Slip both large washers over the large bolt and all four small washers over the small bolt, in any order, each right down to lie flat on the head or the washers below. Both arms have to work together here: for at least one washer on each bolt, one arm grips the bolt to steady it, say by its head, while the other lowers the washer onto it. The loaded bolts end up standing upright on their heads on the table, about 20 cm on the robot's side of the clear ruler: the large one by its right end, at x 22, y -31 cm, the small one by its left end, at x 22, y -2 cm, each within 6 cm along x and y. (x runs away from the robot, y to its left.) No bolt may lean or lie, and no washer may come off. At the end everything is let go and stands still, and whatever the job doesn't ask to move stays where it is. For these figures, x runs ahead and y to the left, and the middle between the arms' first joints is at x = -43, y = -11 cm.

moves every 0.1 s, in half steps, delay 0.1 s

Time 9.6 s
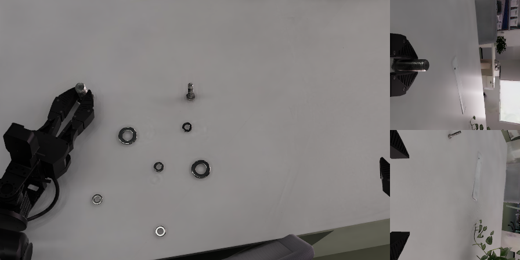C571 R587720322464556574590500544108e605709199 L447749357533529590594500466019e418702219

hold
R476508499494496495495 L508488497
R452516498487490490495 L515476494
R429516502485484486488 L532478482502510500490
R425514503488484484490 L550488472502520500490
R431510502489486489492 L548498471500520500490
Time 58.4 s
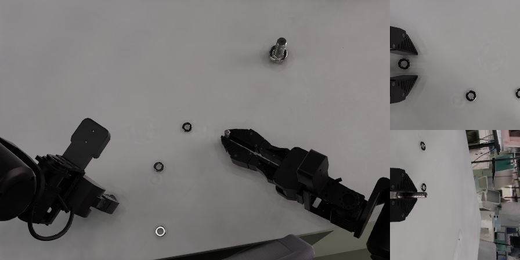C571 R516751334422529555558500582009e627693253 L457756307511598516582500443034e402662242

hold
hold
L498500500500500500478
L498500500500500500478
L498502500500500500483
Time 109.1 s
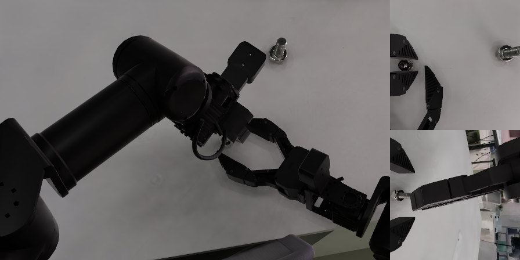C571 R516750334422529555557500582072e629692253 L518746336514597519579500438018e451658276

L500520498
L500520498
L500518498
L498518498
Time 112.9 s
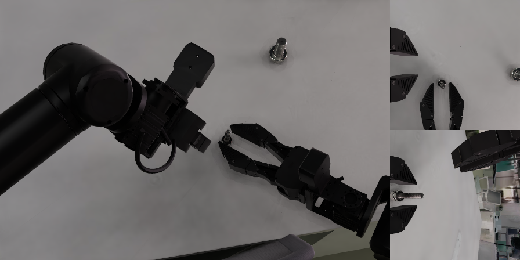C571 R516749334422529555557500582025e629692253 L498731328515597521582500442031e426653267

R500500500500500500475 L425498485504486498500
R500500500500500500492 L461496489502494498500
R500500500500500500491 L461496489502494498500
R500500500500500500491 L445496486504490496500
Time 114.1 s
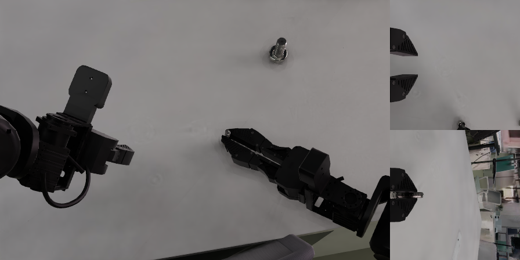C571 R516749334422529555557500582010e629692253 L465729322513595529592500460031e403654245

L465500492502494500500
L474498495502496500500
L480498496502496500500
L482498496
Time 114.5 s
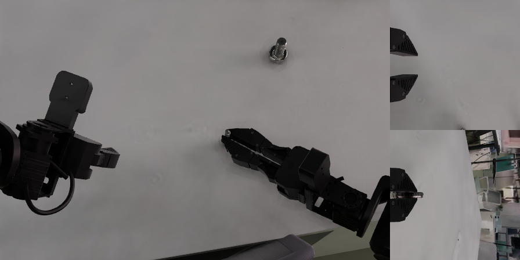C571 R516749334422529555557500582010e629692253 L459729320512594531593500463031e400654241

L486498496502498498500
L486498496
L486500496502496500500
L486500496
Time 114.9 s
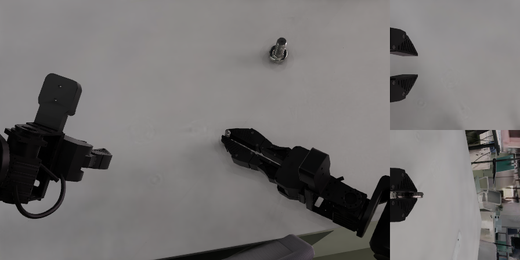C571 R516749334422529555557500582010e629692253 L456729320512594532594500465031e399653239

L490500497
L496500498
hold
hold
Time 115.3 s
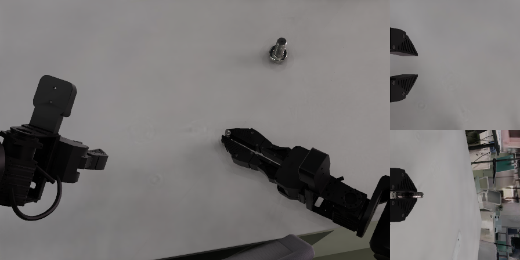C571 R516749334422529555557500582010e629692253 L455729320512594532594500465031e398653238

hold
R493488505
R489478509
R467476526
R451486541
R456488533
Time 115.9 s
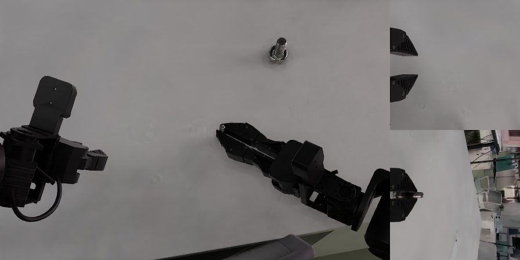C571 R510747338422530555557500582010e626693256 L455729320512594532594500465031e398653237

R458492535
R449500542
R451496537
R451494537
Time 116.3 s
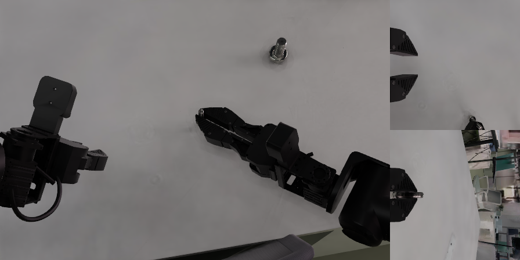C571 R501746345422529555557500582010e617697260 L455729320512594532594500465031e398653237

R449498542e442522517
R451494537e448520514
R453494539
R449500544
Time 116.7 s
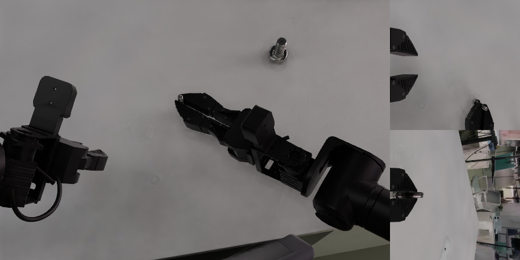C571 R492747352422530555557500582010e606700264 L455729320512594532594500465031e398653237

R453494537
R453496537
R451500539
R452496535
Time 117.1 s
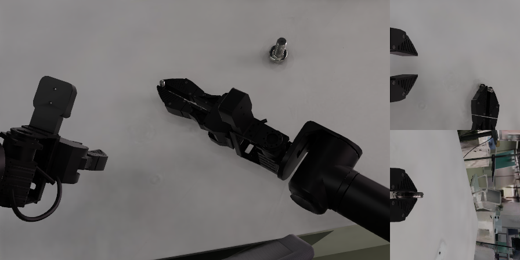C571 R482746360422530555557500582010e595700268 L455729320512594532594500465031e398653237

R461500528
R467504524
R472504519
R478502516
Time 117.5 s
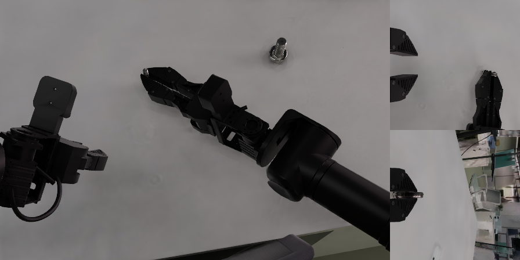C571 R476747365422529555557500582010e586700271 L455729320512594532594500465031e398653237

R483502510
R485502508
R487504505
R491508505
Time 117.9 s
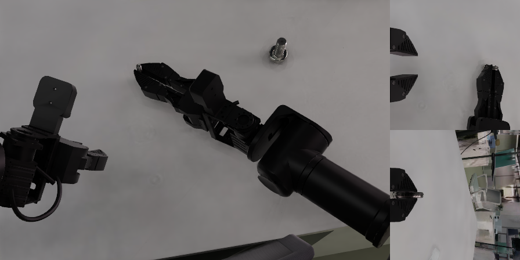C571 R473748367422529555557500582010e581699272 L455729320512594532594500465031e398653237

R492510503
R492510503
R492506501
R496502500
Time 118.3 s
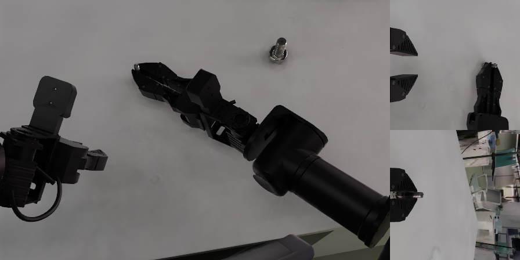C571 R472749368422529555558500582010e578699273 L455729320512594532594500465031e398653237

hold
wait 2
R498502498500500500540
R500502498500500500540
R500500498500500500540
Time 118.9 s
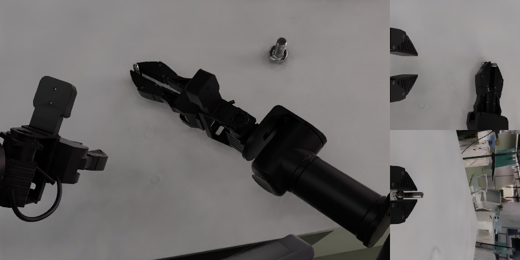C571 R472749368422529555557500582033e578699272 L455729320512594532594500465031e398653237

R500500498500500500524
R522494486500500500512
R541486475500500500506
R554480464
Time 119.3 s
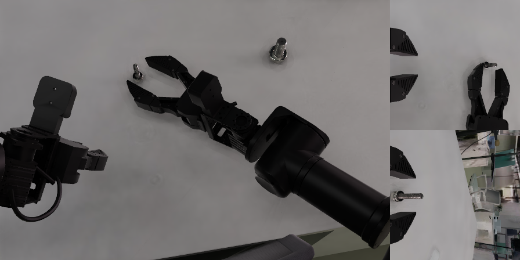C571 R475748366422529555557500582057e584700271 L455729320512594532594500465031e398653237

R555478458
R546482465
R548482467
R553476464
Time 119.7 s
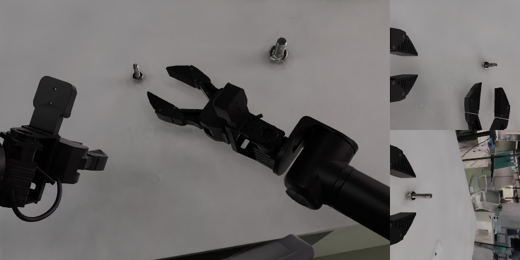C571 R485744358421529555557500582058e600700268 L455729320512594532594500465031e398653237

R559478462
R559478461
R559478461
R554480464
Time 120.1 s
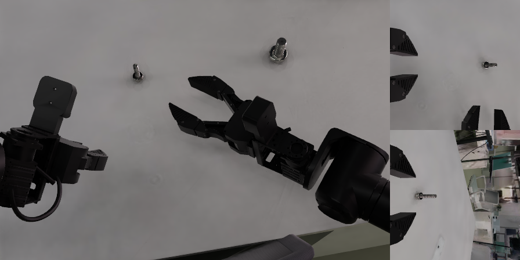C571 R497739350421529555557500582058e613697263 L455729320512594532594500465031e398653237

R535488476
R528488481
R526486483
R528486485
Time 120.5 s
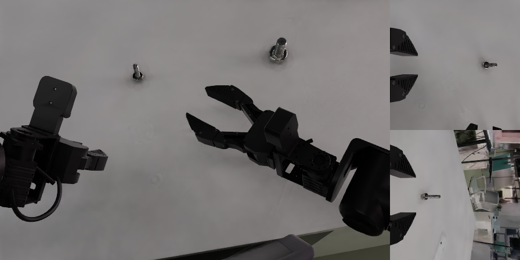C571 R503737345421529555557500582058e621694260 L455729320512594532594500465031e398653237

R522490486
R519492488
R515492492
R513492493
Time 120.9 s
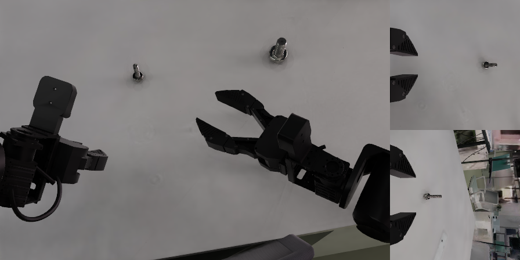C571 R507736343421529554557500582058e625692258 L455729320512594532594500465031e398653237

R513492495
R513494495
R513494495
R508494497
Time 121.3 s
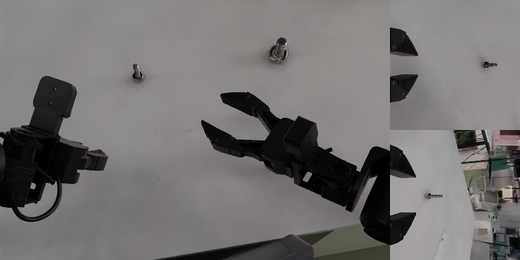C571 R509735341421529554557500582058e627690257 L455729320512594532594500465031e398653237

R504494498
R502496500
hold
R502498502
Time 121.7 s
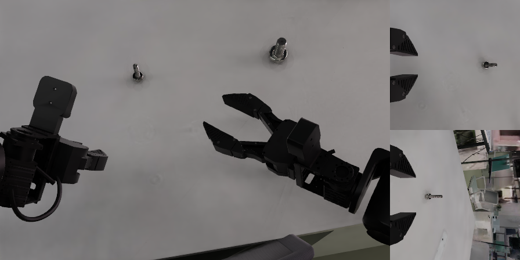C571 R509735341421529554557500582058e628690257 L455729320512594532594500465031e398653237

R502498502
hold
hold
hold
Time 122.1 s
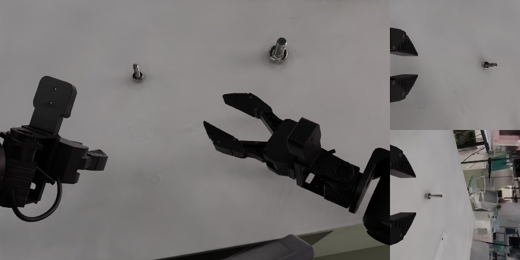C571 R510734341421529555557500582058e628690257 L455729320512594532594500465031e398653237

hold
hold
hold
hold
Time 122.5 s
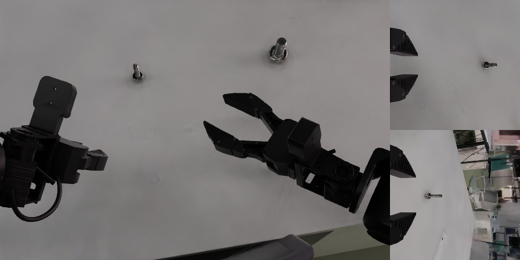C571 R510734341421529555557500582058e628690257 L455729320512594532594500465031e398653237

hold
hold
hold
hold
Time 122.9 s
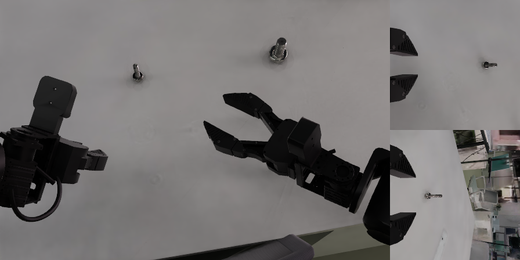C571 R510734341422529555557500582058e628690257 L455729320512594532594500465031e398653237

done
